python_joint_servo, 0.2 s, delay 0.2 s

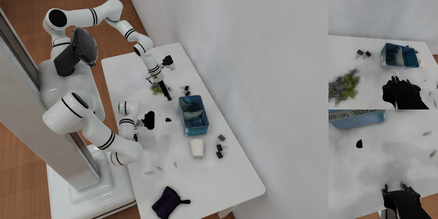R joints 28 111 -143 -101 32 87 92, 180 -105 16, 2 5 -100, -29 -96 -5, 62. L joints -68 -87 153 78 -67 -43 -65, 418 26 125, 30 -32 -90, -16 -94 29, 8. Camera 129 -678 1088, 20 54 -82, 94 -34 0
right.servo_j([0.483, 1.930, -2.501, -1.758, 0.550, 1.520, 1.611])
right.gripper.move(0.062)
left.servo_j([-1.179, -1.525, 2.663, 1.359, -1.176, -0.755, -1.127])
left.gripper.move(0.008)

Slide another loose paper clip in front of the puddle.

right.servo_j([0.623, 2.045, -2.468, -1.606, 0.574, 1.519, 1.722])
left.servo_j([-1.232, -1.611, 2.649, 1.196, -1.125, -0.708, -1.082])
left.gripper.move(0.000)
